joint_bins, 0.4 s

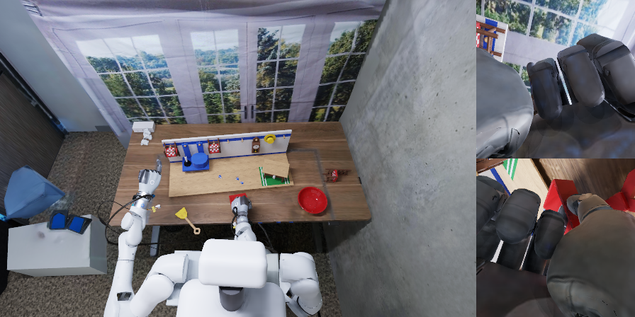R joints -74 -19 -46 -122 -133 -15 43, 416 -40 56, 48 -41 -78, -88 -19 -43, 1, tips -48 -153 236, -47 -159 236, -21 -128 155, -1 -126 152, 16 -134 143. L joints 94 32 -32 -124 98 -5 13, 499 422 273, 76 51 -41, 60 -29 75, 92, tips -86 121 215, -87 229 213, -33 154 119, -11 157 116, 4 170 108. Camera -157 -15 1381, 55 0 -83, 1 -100 0

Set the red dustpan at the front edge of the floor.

157 164 123 151 106 169 192 0 128 128 128 128 128 128 128 128 128 128 128 128 128 128 128 128 128 128 128 128 128 128 255 128 128 128 128 128 128 128 128 128 128 128 128 128 128 128
